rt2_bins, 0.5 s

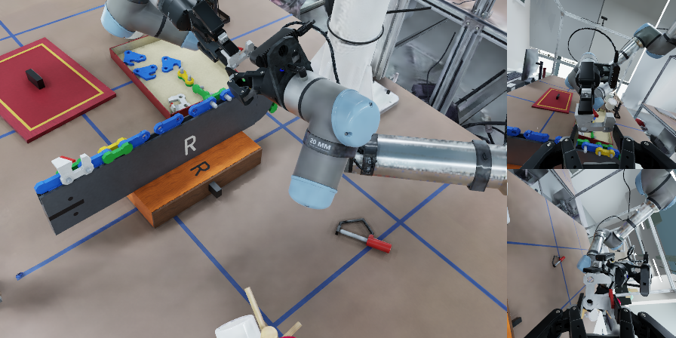R 436 44 352, -8 95 -29, 29 30 91, 52. L 415 53 337, -12 -95 -28, -95 2 31, 64. Camera 936 621 904, -47 -46 -75, -75 66 7

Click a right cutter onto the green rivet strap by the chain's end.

0 128 128 128 128 128 128 72 128 128 128 128 128 128 186
